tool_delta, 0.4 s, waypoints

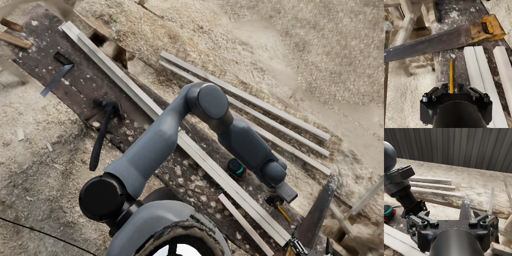R 408 1026 -92, 33 55 77, 92 -2 -39, 103. L 349 1194 -14, 31 87 -38, -78 0 -63, 22. Camera 1211, 0 97 25, 100 0 0

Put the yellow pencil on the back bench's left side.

L500499518500502500501
